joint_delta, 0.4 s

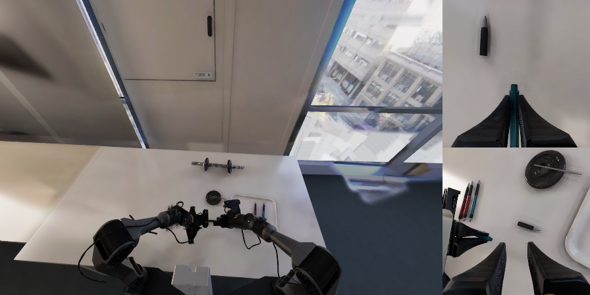R joints 40 84 -39 55 17 -26, 239 -30 121, 33 56 -76, 38 -81 -44, 26. L joints -41 92 -42 -13 30 54, 216 91 54, 13 -20 -97, -99 -12 -11, 9. Camera -100 -42 952, 71 4 -71, 6 -100 1

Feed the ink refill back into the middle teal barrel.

R404625328385667347501 L515455601537324637491
